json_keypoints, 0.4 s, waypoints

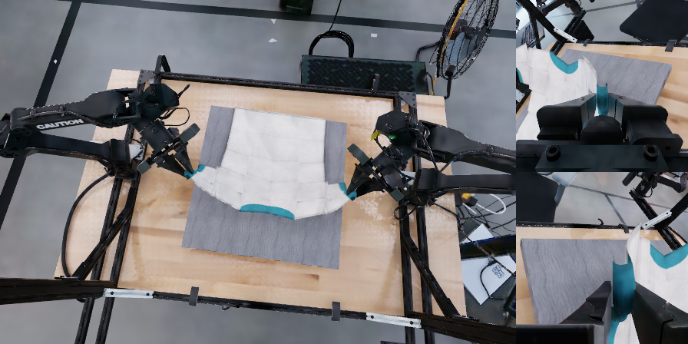R -70 -206 236, -63 64 -43, 42 75 50, 12. L -58 212 241, -56 -65 -51, -46 76 -46, 12. Camera -305 20 1022, 32 2 -95, 9 -100 1
{"right": {"points": [6.0, -283.2, 287.7, -76.9, -218.0, 228.3, -63.5, -194.2, 244.1]}, "left": {"points": [9.6, 289.6, 302.5, -65.4, 223.7, 234.2, -50.9, 199.7, 248.6]}}

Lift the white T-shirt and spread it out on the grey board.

{"right": {"points": [-41.3, -228.5, 292.8, -115.7, -197.7, 203.3, -112.2, -178.9, 209.1]}, "left": {"points": [-47.7, 241.5, 306.7, -105.2, 205.2, 207.4, -102.4, 186.7, 214.5]}}
